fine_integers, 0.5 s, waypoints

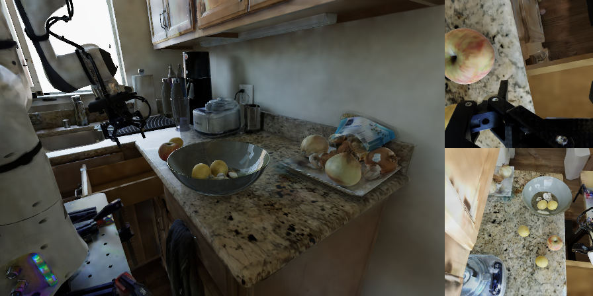R 263 350 85, 21 -22 -95, -92 28 -26, 88. Camera 112 -474 348, 52 77 -36, 82 -57 -3
26332,34953,8496,-18059,24817,-4743,8840

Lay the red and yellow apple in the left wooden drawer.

37829,28728,10734,-16511,26700,147,8840
